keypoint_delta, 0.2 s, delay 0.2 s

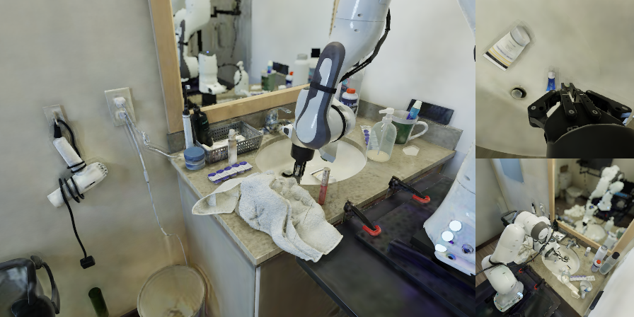R 200 582 794, -5 100 1, -36 -1 -93, 17. Camera 503, -1 51 86, 100 1 0

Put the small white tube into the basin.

R491521508490500490502501521
